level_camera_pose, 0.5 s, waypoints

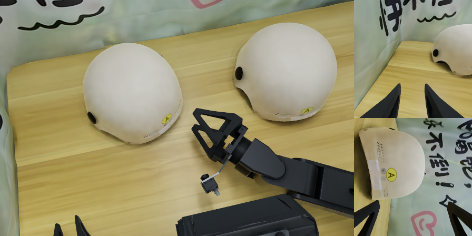R 44 606 188, -80 2 59, -2 -100 1, 99. L -201 608 -12, -38 22 90, 92 0 39, 34. Camera 726, 0 95 31, 100 0 0
R511651297420502559498400501099 L450652247462522590592500539034

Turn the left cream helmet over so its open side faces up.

R508655294417499556501400499099 L449652247461522590592500540034
